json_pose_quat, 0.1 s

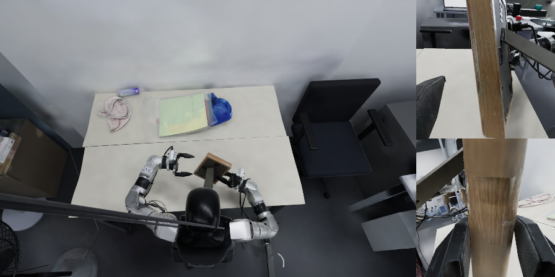R 258 -63 168, 31 90 30, 94 -23 -26, 28. L 282 65 221, -5 -100 -2, -99 5 11, 80. Camera -120 -19 1192, 49 1 -87, 2 -100 0
{"right": {"position": [0.258, -0.063, 0.168], "rotation": [0.555, -0.525, -0.276, -0.584], "gripper": 0.028}, "left": {"position": [0.282, 0.065, 0.221], "rotation": [0.534, 0.517, -0.491, 0.455], "gripper": 0.080}}

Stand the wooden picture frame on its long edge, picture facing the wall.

{"right": {"position": [0.257, -0.063, 0.178], "rotation": [0.599, -0.493, -0.272, -0.570], "gripper": 0.000}, "left": {"position": [0.282, 0.068, 0.222], "rotation": [0.581, 0.528, -0.439, 0.437], "gripper": 0.081}}
